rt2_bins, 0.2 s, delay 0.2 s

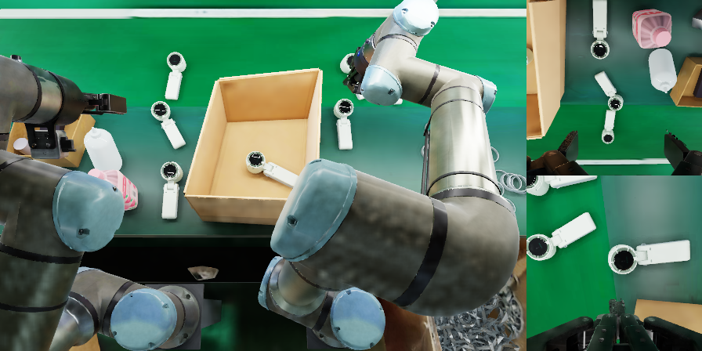R 600 -267 200, 27 14 -95, -96 14 -25, 1. L 376 290 407, 48 2 -88, -1 100 2, 87. Camera 27 -27 920, 38 0 -93, 0 -100 0

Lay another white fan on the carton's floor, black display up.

0 129 125 118 128 128 130 63 128 128 128 128 128 128 1
